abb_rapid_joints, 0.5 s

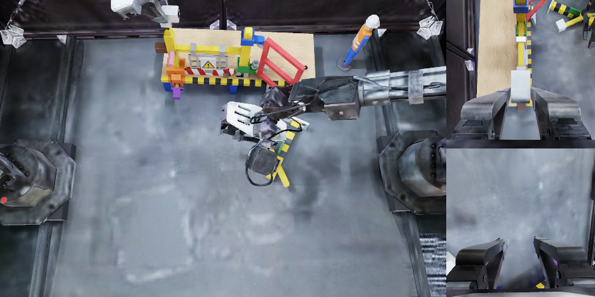R joints -14 8 25 18 24 -110, 79 -2 102, 0 56 -83, 11 82 56, 33. L joints 49 3 -4 -25 73 56, 274 121 270, -3 -50 -87, -100 8 -1, 21. Camera -177 20 787, 31 -1 -95, -3 -100 0
T_ROB_R: MoveAbsJ [-13.5,7.7,24.5,17.7,24.3,-110.4], vmax, fine, tool0;
T_ROB_R: g_MoveTo 32.8;
T_ROB_L: MoveAbsJ [49.4,2.7,-3.8,-24.7,72.7,56.5], vmax, fine, tool0;
T_ROB_L: g_MoveTo 21.3;

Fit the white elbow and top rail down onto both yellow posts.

T_ROB_R: MoveAbsJ [-16.7,11.2,17.4,12.4,48.0,-120.4], vmax, fine, tool0;
T_ROB_R: g_MoveTo 31.5;
T_ROB_L: MoveAbsJ [49.4,2.8,-3.5,-24.7,72.8,56.3], vmax, fine, tool0;
T_ROB_L: g_MoveTo 0.0;
